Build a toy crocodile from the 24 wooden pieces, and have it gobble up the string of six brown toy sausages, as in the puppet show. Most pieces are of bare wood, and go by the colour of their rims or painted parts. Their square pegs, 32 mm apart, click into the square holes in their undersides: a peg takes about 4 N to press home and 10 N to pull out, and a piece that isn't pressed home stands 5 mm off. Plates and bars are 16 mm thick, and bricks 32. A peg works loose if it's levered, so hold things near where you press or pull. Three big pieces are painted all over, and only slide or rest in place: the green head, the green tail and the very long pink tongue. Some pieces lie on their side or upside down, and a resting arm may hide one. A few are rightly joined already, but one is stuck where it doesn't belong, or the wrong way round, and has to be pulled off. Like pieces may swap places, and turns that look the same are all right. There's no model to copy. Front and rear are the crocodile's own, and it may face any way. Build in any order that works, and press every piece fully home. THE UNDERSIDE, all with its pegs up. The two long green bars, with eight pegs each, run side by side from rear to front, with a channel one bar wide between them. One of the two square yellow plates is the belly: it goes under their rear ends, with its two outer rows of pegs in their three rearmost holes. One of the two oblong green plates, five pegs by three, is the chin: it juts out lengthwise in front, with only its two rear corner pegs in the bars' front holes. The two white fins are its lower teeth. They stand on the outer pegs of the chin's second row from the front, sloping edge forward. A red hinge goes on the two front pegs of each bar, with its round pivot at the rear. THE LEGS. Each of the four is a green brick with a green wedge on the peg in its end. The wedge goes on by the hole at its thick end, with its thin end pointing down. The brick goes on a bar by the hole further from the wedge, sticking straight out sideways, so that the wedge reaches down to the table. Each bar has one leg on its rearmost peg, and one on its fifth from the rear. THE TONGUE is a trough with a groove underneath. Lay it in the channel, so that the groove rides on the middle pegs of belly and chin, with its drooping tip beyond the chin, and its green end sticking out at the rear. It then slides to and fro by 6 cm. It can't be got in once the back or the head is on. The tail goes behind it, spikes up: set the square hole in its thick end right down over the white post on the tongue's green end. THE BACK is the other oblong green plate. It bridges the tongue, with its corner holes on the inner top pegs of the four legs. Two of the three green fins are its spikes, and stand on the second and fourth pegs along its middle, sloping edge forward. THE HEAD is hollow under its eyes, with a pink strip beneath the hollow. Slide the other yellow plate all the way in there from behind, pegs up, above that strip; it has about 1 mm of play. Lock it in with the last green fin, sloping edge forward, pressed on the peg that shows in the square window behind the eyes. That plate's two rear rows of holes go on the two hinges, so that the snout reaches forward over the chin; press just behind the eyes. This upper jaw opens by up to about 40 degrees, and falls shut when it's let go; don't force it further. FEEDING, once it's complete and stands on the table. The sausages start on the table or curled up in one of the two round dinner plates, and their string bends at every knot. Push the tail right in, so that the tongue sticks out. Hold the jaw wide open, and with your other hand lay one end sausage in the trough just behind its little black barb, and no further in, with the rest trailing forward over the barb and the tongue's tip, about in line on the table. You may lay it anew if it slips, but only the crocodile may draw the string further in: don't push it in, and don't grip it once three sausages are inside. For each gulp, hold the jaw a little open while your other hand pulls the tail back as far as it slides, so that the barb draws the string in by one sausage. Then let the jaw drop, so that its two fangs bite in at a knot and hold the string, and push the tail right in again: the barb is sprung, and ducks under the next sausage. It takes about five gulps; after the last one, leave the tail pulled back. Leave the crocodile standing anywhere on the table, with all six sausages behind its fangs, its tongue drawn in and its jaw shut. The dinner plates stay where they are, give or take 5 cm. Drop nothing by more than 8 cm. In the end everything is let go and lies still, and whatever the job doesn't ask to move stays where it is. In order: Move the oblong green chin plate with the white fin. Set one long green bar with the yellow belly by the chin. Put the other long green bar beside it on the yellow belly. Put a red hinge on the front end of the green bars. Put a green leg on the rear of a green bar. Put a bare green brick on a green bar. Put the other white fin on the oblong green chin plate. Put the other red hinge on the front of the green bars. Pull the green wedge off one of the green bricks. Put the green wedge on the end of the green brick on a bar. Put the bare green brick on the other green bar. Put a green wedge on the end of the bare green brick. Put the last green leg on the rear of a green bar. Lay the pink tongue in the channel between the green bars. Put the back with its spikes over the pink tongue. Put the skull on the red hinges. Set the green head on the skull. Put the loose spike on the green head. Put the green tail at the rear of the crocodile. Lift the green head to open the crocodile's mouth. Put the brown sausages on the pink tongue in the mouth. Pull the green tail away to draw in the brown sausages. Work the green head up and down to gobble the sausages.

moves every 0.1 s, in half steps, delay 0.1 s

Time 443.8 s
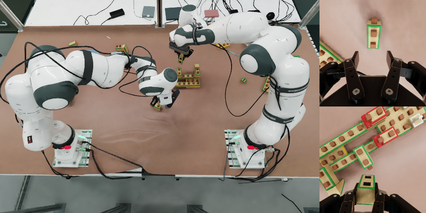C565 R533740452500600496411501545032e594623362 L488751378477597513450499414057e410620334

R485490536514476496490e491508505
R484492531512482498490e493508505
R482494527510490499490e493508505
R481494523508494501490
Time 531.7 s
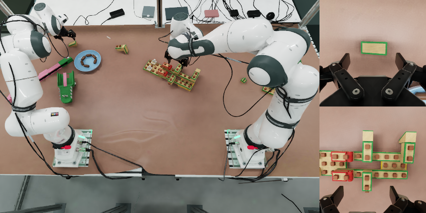C565 R521733429500600500587500451088e593616347 L321758512497597525599501511088e349647390

L499522508
L498544514500498498500
L499564520
L498578527
L497576535
L494566543
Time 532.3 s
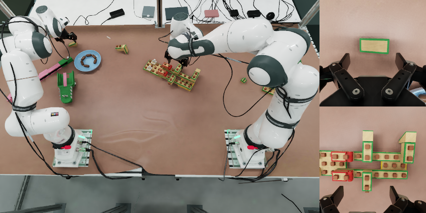C565 R521733429500600500587500451088e593616347 L321765511497597522599500511088e348650392

L496546543506500499500
L496528541508500499500
L497514537508500499500
L499508533506500499500
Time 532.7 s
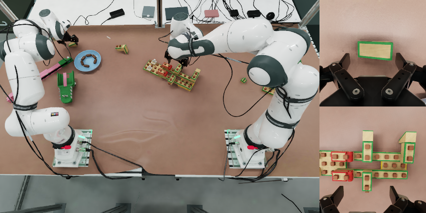C565 R521733429500600500587500451088e593616347 L320770512497597523599501511088e348654394

L498508531506500499500
L500510528
L500512526504500499460
L501510522504500499460
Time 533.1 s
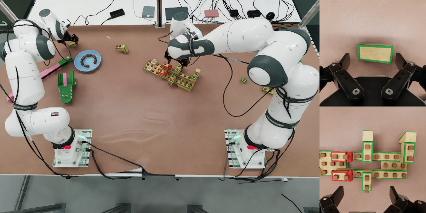C565 R521733429500600500587500451088e593616347 L320770514497597524599500511087e348655394

L500506516504500499460
L499500508502498500460
L500498502502498500460
L502498498500500500460
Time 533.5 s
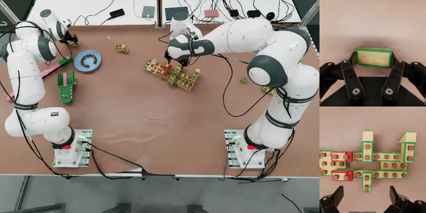C565 R521733429500600500587500451088e593616347 L320771517497597525599500512064e347658395

L501498496500500500460
L501498496
L501498496
L501498496
L501498496
L501490496
L501480496
L501452496
L501424496
L503394493
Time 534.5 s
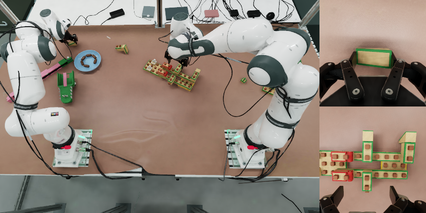C565 R521733429500600500587500451088e593616347 L320768518497596527599500512064e347656394

L504376485
L503404479
L503440475494500499490
L502476473494500499490
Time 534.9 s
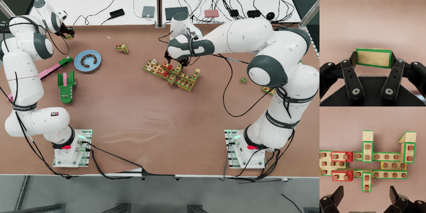C565 R521733429500600500587500451088e593616347 L320753520497596528599500511064e348651392

L502498473494500499490
L501504476
L501500480
L500494484
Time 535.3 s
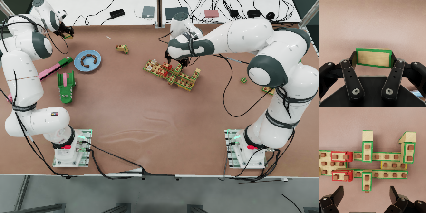C565 R521733429500600500587500451088e593616347 L320754518497596526599500512064e348649391

L500490488
L499488490
L499492494
L499496496
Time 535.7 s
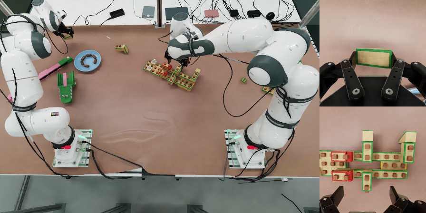C565 R521733429500600500587500451088e593616347 L320753516498597525599499512064e348648391

hold
L500504502
L501504504
L501502504
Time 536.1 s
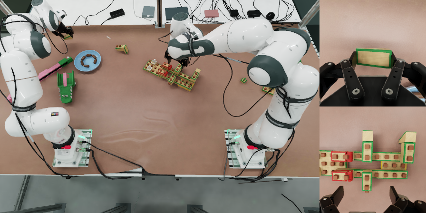C565 R521733429500600500587500451088e594615347 L320753516498597525599499512064e348647390

L499502504
L499502504
L499502504
L501502504
L501502506
L501502506
L501502506
L501502506
L499502504
L499502504
L499502504
R516496498e512494498 L499502504
R559486488496502501500e545476488 L499502504
R613474472e586454466 L499502504
R667462450e626436436 L501502504
R698458431e648428404 L501500504
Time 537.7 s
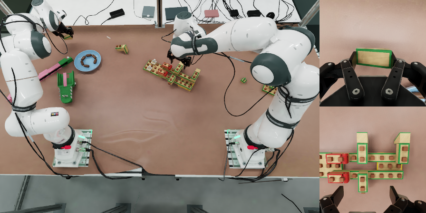C565 R531732428500600497586499448088e600612345 L320753516497597525599500511064e348647390

R694462418506492499500e643434385 L501500504
R653472424508490499500e612452391
R593486444510490501500e572470421
R542498468510492501500
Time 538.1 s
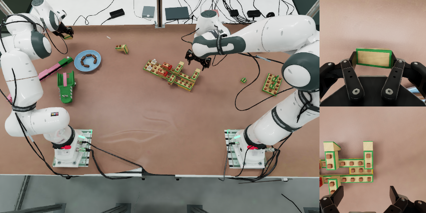C565 R555726418500600496585498448088e614606336 L320753516497597525599500511064e348647391

R514508488508492501500
R506512501506492499500
R507510507506492499500
R507510509506494499500
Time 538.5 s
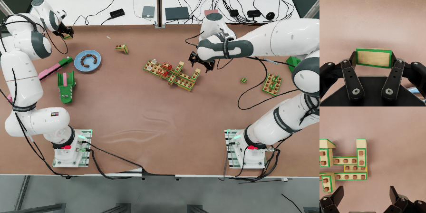C565 R556726416500600498586499449088e618604331 L320753516497597525599500511064e348648391

R507508507506494499500
R505506503
R504502501
hold
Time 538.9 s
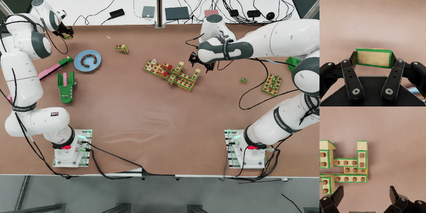C565 R557727417500600500587500451088e618604331 L320753516497597525599500511064e348648391

hold
hold
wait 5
L516498500500504500490e508498499
L565496503498516500490e524490499
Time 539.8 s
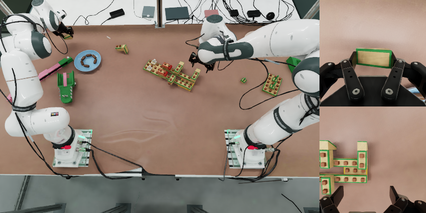C565 R557727417500600500587500451088e618604331 L320753516498597526599500511064e349648391

L638492505498532500490e548482497
L724486498496552501490e578470493
L806480479496572501490e605454483
L740480468496556501490e582454478
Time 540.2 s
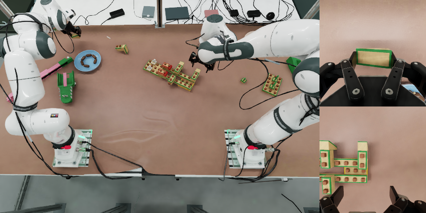C565 R557727417500600500587500451088e618604331 L346753520503597525599500488064e357647391

L774474435494566501490e592440465
L806468396494582501490e600428447
L729472403494564501490e572436451
L782468363496578501490e588428435
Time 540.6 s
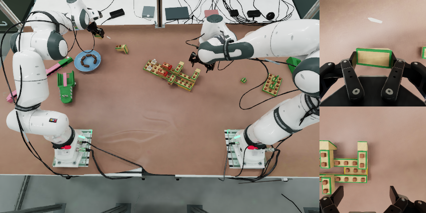C565 R557727417500600500587500451088e618604331 L393751513511597521588500452064e373643388

L680474390496554501490e553440448
L736474341496574501490e567434430
L658478375496554501490e542444443
L722474317496576501490e560436423
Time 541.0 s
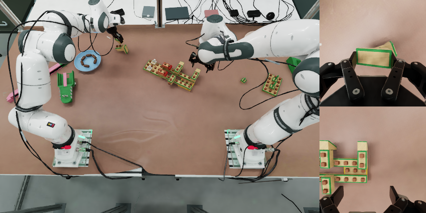C565 R557727417500600500587500451088e618604331 L429748497518597515566500425064e385638382

L653478355498556500490e538446438
L705474293498576500490e551438416
L637478339498554500490e529448433
L675474279498574500490e538440412
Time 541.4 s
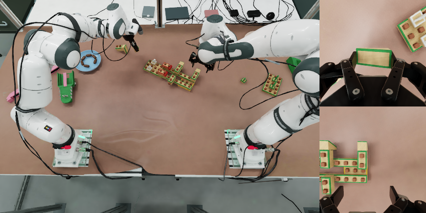C565 R557727417500600500587500451088e618604331 L461747475522597508537499407064e395633373

L612478333500554500490e520450430
L640476274500572498490e526444411
L647474229500584498490e524440398
L602478281500566498490e510448416
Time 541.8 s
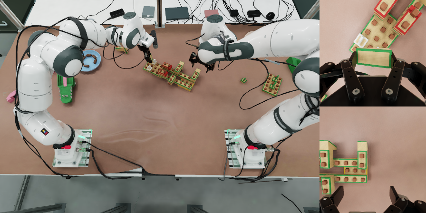C565 R557727417500600500587500451088e618604331 L486745446524597499501499400064e402628363

L595476260500568500490e507446410
L572476266502570498490e498448413
L558478266502570498490e492450416
L537480289500560498490e485454425
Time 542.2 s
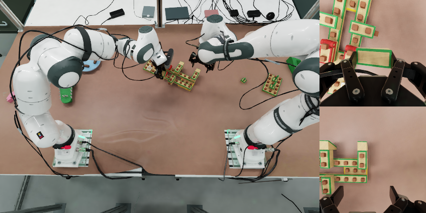C565 R557727417500600500587500451088e618604331 L505743411523597491464499407064e406624352

L513482347500542498490e480462444
L488486415500522500490e477470467
L473488465500510500490
L468490488
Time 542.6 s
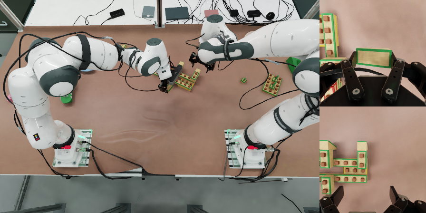C565 R557727417500600500587500451088e618604331 L510742393522597486449500414064e407621345

L471492492
L472492488
L476490485
L480490485
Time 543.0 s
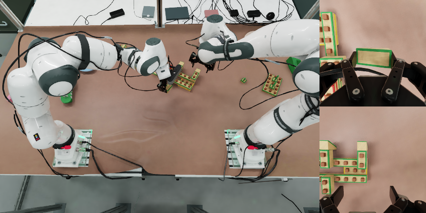C565 R557727417500600500587500451088e618604331 L508742394522597486448499414064e406620345

L484492488
L491496491
hold
L502504502
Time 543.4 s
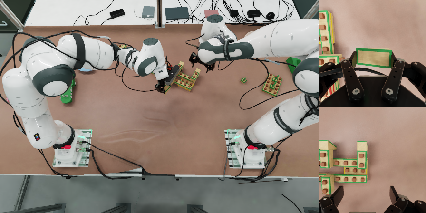C565 R557727417500600500587500451088e618604331 L506740391522597486448499414064e404619344

L505504505
L507504505
L507504505
L505504505
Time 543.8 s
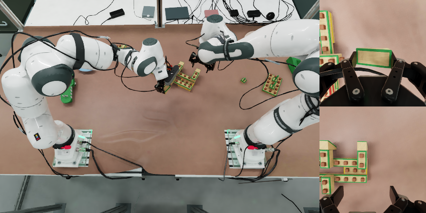C565 R557727417500600500587500451088e618604331 L506740391522597486448499414064e404618344

L505504503
L505504503
L505504503
L505504503
L505504503
L505504503
L505504503
L505502503
L505500503
hold
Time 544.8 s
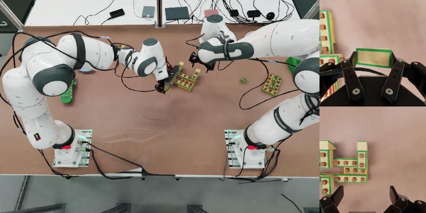C565 R557727417500600500587500451088e618604331 L506741392522597486448499414064e404619344

hold
hold
L498530498
L498560498
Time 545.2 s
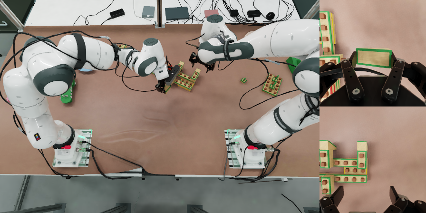C565 R557727417500600500587500451088e618604331 L507741392522597486448500414064e405620345

L498576498
L498592498
L498598498
L500576498
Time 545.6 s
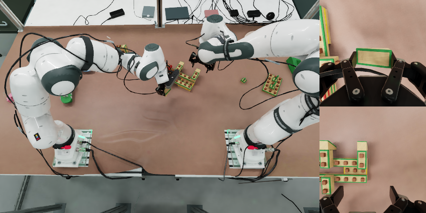C565 R557727417500600500587500451088e618604331 L506754392521597487448500415064e409624347

L499566496
L503558495
L506554497
L506554497
